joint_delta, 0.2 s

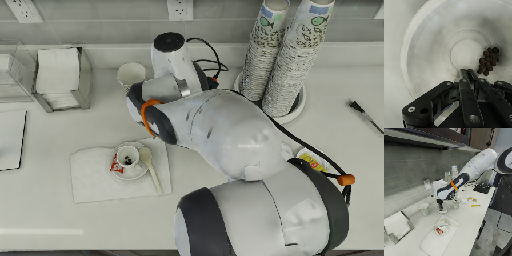R joints 13 53 12 -80 -13 132 -37, 672 286 15, 1 0 -100, -92 38 -1, 8. Camera 204 157 893, 44 7 -89, 14 -99 -1

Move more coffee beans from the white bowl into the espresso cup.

R499463504479504479504492
